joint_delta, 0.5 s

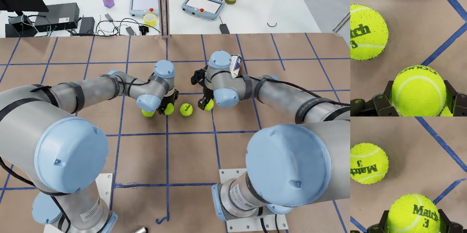R joints 94 -85 124 -129 -90 -41, 432 -205 85, 0 0 -100, 72 -70 0, 63. L joints -118 -112 -109 -49 90 -74, 431 -8 48, 0 0 -100, 71 -70 1, 64. Camera -27 -24 888, 44 -2 -90, -4 -100 1

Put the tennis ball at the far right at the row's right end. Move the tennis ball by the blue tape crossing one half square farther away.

R499540526434501499461 L499491494514500498460
